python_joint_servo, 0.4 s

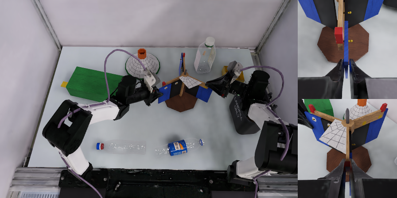R joints -10 85 42 26 -68 -15, 366 -211 202, 50 86 -10, 86 -51 0, 8. L joints -32 98 48 34 28 7, 353 -7 147, 47 -85 -24, -87 -49 0, 5. Camera -180 27 983, 51 2 -86, 2 -100 -1
right.servo_j([-0.170, 1.477, 0.739, 0.451, -1.196, -0.256])
right.gripper.move(0.008)
left.servo_j([-0.561, 1.709, 0.829, 0.594, 0.482, 0.127])
left.gripper.move(0.005)

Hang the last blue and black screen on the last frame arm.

right.gripper.move(0.000)
left.gripper.move(0.022)
